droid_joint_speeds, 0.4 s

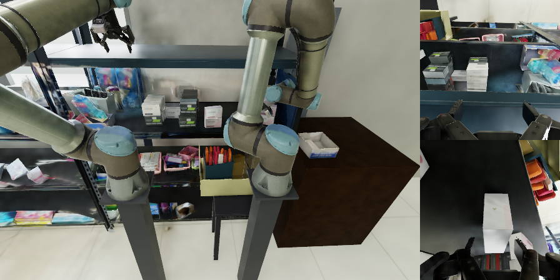R joints 52 -80 137 -138 -43 -103, 479 -233 187, 36 65 -67, -88 48 0, 60. L joints 72 -128 112 -103 -83 -16, 366 334 541, 47 -1 -88, 0 100 -1, 88. Camera -565 3 697, 84 -5 -54, -5 -100 2

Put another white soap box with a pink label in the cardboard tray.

[0.00, 0.01, 0.00, 0.00, 0.01, -0.01, 0.98, 0.00, 0.00, 0.00, 0.00, 0.00, 0.00, 0.00]
